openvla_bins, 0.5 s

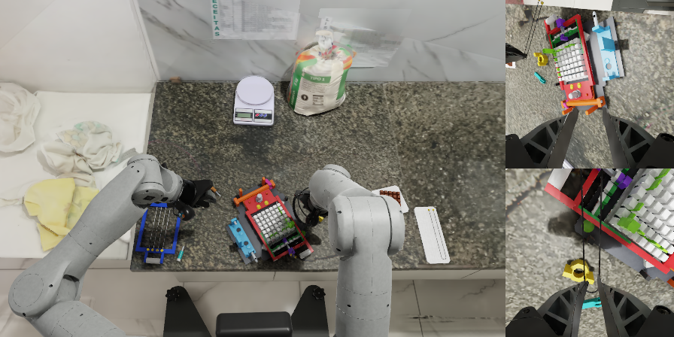R 190 138 1213, -2 35 94, -89 -43 14, 16. L -119 97 1106, 52 28 81, -82 44 37, 31. Camera 1236, 2 -47 -88

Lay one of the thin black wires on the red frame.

83 118 134 133 98 62 36 128 128 128 128 128 128 97
